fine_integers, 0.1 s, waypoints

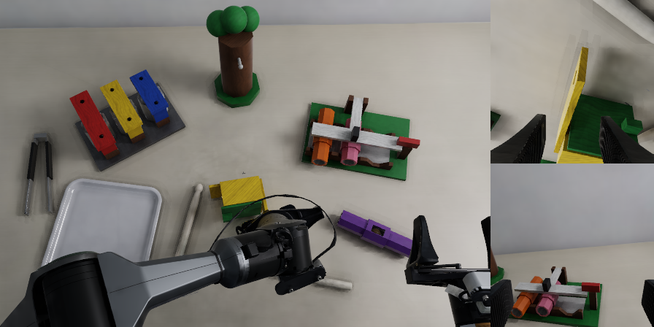R 182 -301 228, 100 2 -6, 1 -100 -9, 95. L 227 -42 89, 41 5 -91, -35 93 -10, 39. Camera -2 1 856, 41 0 -91, 0 -100 0
18214,-30103,22766,-22286,848,-21008,9520,22687,-4167,8886,-5105,26697,-390,3938

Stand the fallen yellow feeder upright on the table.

18215,-30104,22772,-22287,845,-21012,9520,22287,-4366,8686,-3667,26372,296,3240
